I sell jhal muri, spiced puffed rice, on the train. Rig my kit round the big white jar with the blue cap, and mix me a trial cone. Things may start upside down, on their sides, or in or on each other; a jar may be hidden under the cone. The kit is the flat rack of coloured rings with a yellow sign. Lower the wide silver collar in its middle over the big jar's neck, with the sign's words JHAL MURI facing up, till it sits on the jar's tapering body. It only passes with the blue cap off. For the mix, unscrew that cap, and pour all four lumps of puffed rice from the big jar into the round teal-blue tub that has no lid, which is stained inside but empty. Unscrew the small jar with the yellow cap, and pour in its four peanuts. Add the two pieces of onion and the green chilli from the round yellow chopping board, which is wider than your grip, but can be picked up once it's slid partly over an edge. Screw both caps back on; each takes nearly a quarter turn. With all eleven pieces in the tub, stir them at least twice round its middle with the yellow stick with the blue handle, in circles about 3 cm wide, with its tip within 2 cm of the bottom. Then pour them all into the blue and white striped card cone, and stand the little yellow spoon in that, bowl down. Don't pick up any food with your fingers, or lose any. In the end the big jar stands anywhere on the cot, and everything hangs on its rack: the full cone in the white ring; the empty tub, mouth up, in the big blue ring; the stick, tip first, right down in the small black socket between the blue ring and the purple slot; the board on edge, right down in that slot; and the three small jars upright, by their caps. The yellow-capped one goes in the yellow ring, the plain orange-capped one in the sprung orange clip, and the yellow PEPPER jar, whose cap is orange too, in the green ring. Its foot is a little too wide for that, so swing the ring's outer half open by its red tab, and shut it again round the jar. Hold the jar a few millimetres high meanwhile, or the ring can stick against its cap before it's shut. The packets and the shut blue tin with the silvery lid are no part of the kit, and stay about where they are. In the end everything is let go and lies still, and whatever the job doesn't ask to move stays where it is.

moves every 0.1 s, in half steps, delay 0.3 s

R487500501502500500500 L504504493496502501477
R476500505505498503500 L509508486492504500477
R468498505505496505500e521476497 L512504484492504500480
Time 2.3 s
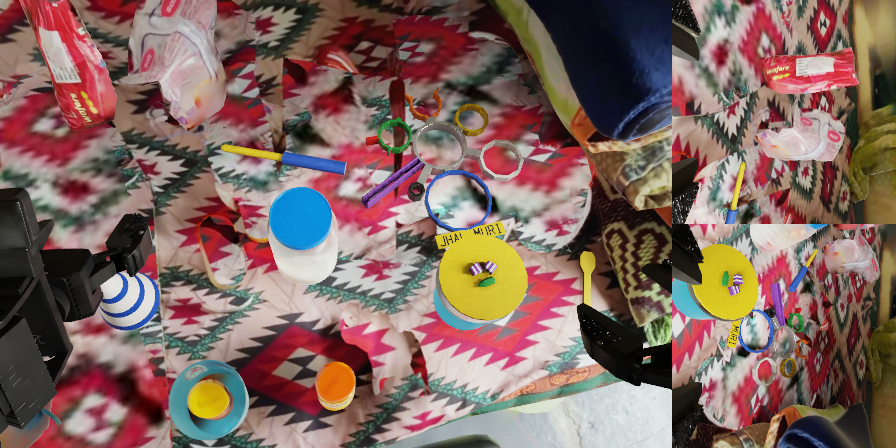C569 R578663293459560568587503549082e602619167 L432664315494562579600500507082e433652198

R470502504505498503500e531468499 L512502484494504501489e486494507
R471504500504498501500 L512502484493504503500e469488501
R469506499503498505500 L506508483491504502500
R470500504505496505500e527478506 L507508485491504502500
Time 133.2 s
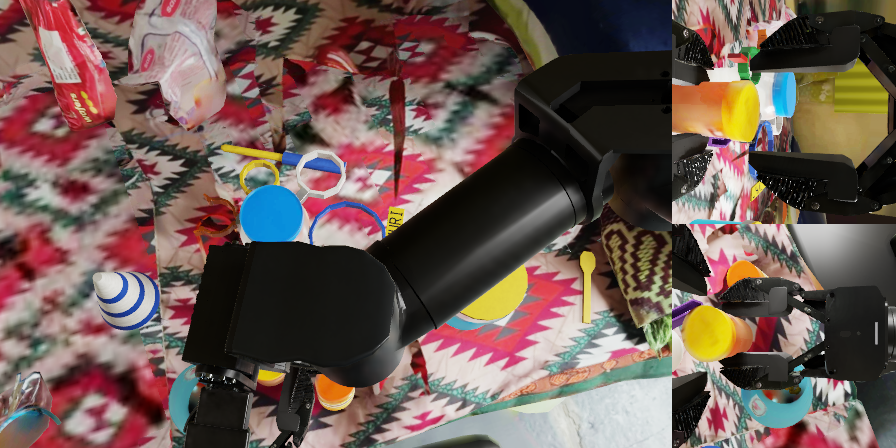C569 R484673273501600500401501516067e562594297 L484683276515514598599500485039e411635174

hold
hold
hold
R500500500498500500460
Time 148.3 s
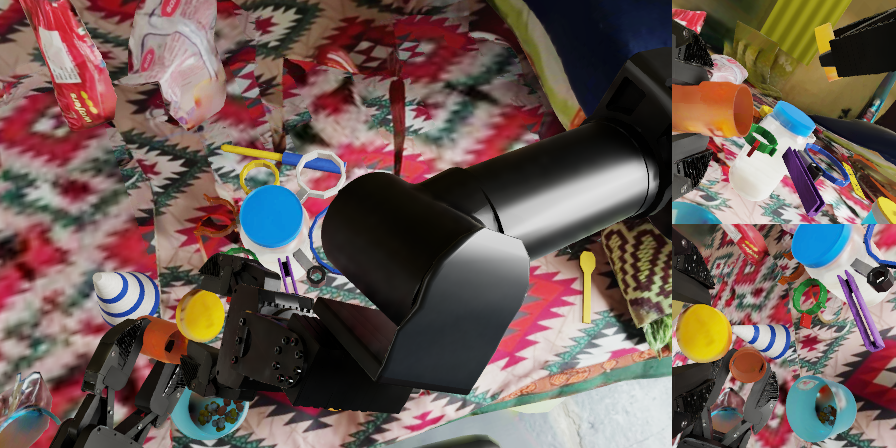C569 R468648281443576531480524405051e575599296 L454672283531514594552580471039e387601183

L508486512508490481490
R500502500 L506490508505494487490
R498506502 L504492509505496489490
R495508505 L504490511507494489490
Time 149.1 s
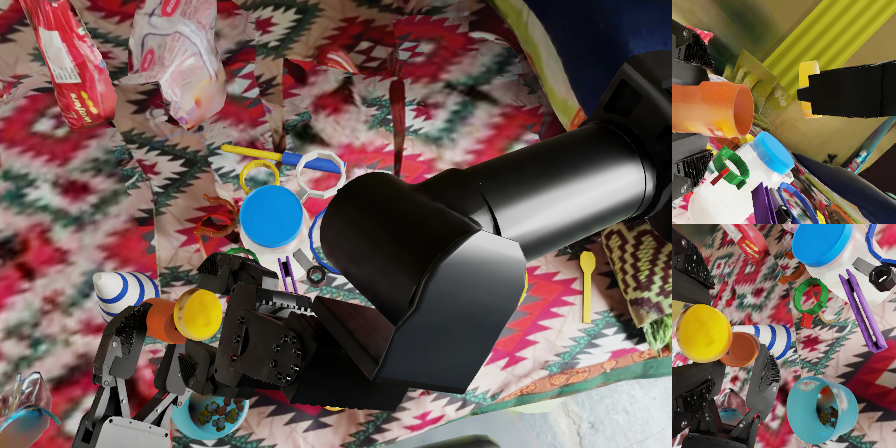C569 R467649282443576531480524405051e575600296 L456667287523499597569571484039e391611182

R498506502 L501494504503496497490
R495508503 L501494504503498495490
R495510503 L503494505504498493490
R495510503 L503494507503496495490
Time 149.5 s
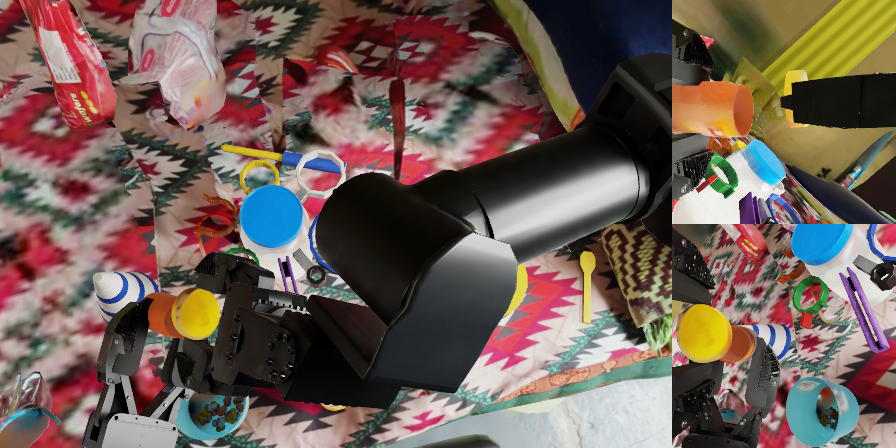C569 R467650282443576531480524405051e574601295 L456666288520495598573568488039e393615182

R495510503 L503492507503496495490
R495510503 L503492507504498493490
R495510503 L501492506504498493490
R496510501 L500494508503496495490
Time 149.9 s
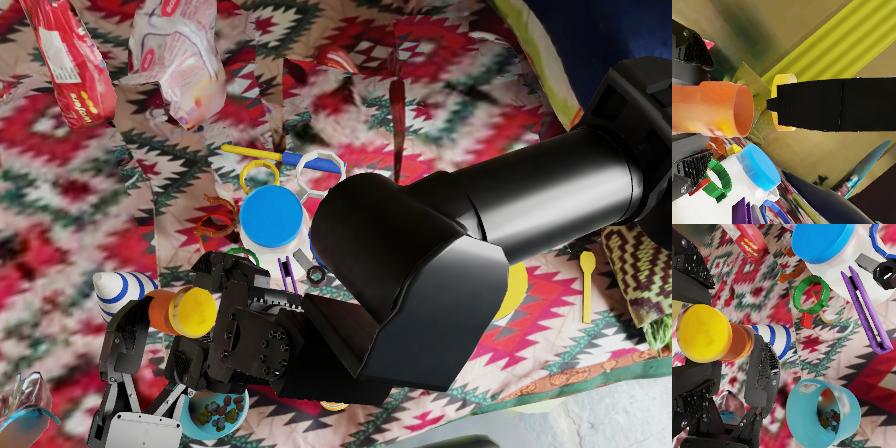C569 R465652283443576531480524405051e573601295 L457665289518493598575565491039e394617182

R496510501 L500494508503496495490
R495512503 L503492507504496493490
R497508503 L501494504503498495490
R500506500 L501496504
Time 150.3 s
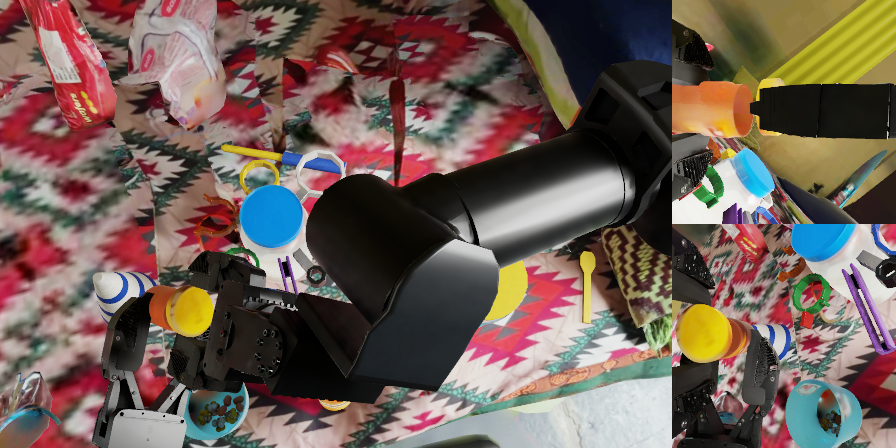C569 R464653283443576531480524405051e573602295 L457664289516490598578562493039e395618182

hold
hold
hold
hold
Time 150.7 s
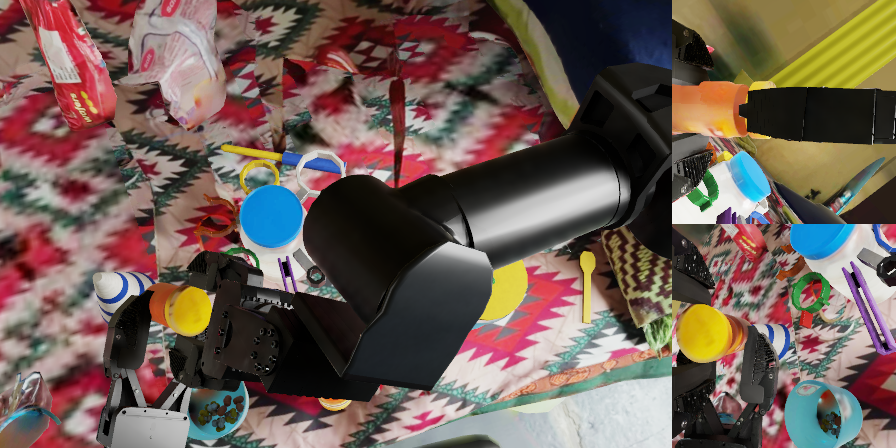C569 R464654284443576531480524405051e572603295 L457664290515488598579561495039e396620182

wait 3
R498502502
R496506501
R496510501
R496510499
R496508499
R496508499
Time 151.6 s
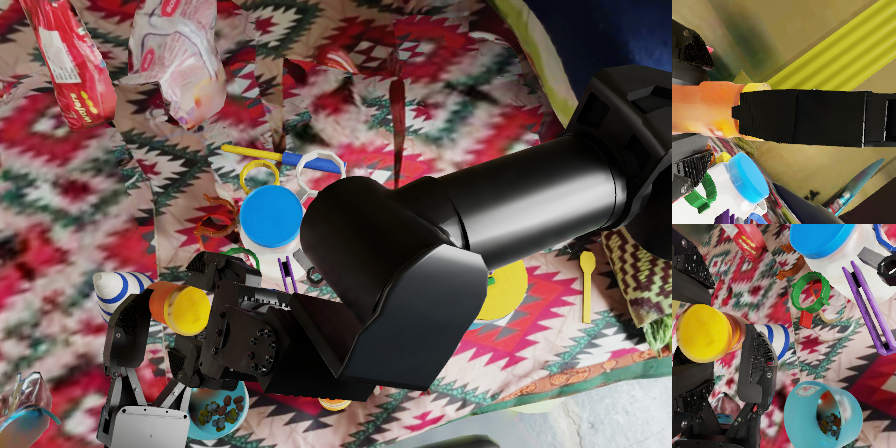C569 R463655284443576532480524405051e572603295 L457664290515488598580560495039e396620182

R496510499
R496510499
R494510499
R494510499
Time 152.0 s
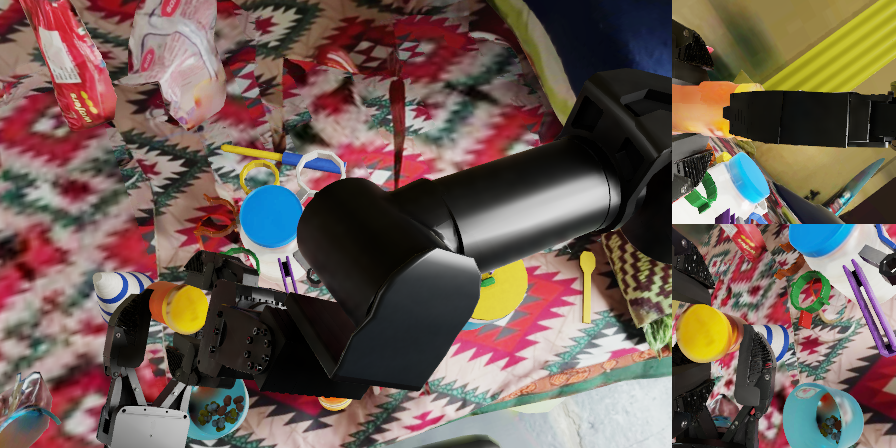C569 R462657285443576532480525405051e571604295 L457664290515488598580560495039e396620182

R496510499
R496510499
R498508500
R500500500 L504496499
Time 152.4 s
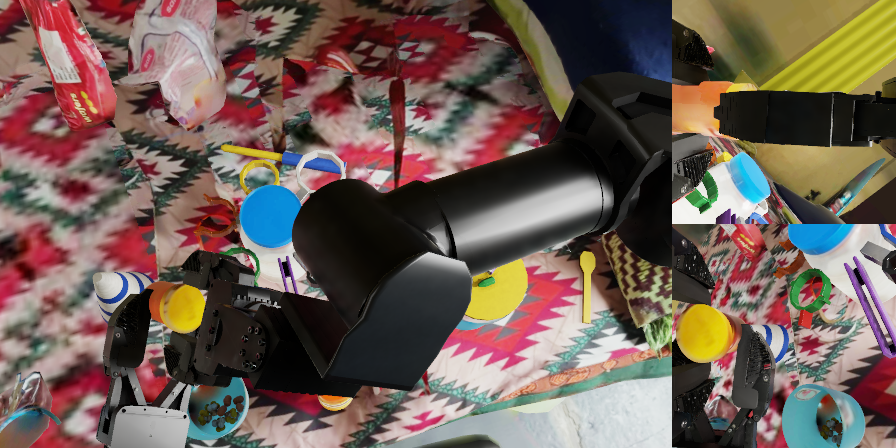C569 R461658285443576532480525405051e570604294 L457664290515488598580560495039e396620182

L504494499
L504494499
L504496499
L504496499
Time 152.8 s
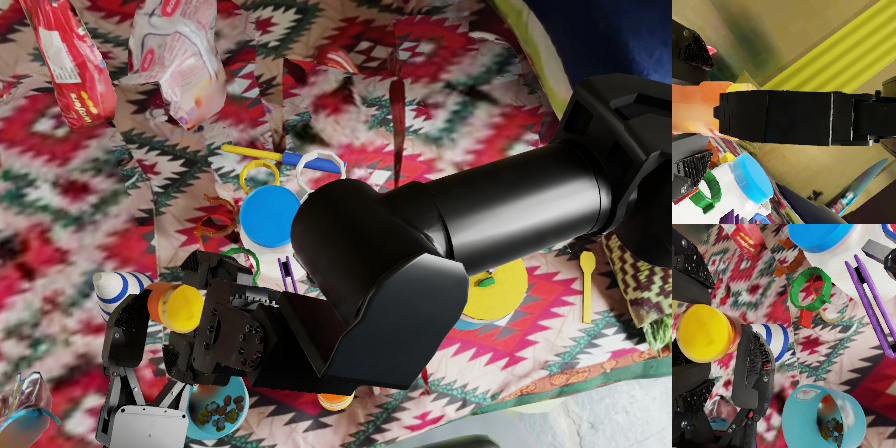C569 R461658285443576532480524405051e570605294 L456664290514489598579561496039e396620182

R500502500488516508490 L504496499
R500502500474534515490 L504496499
R500502500467542517490 L504496499
R500502500467542517490 L502496498
R500502498469540518490 L502496498
